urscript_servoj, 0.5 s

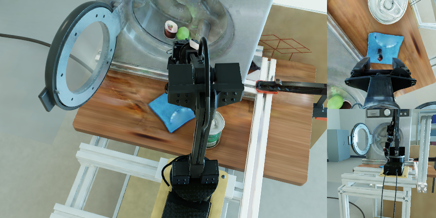R joints 18 -1 41 5 46 -47, 229 88 102, 4 8 -100, -87 49 0, 49. Camera -269 -17 864, 48 14 -86, 28 -96 -1
servoj([0.3073, -0.0125, 0.7226, 0.0951, 0.8072, -0.8182])
rq_move(5)

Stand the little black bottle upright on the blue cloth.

servoj([0.3062, -0.0398, 0.7168, 0.0780, 0.8248, -0.7937])
rq_move(0)
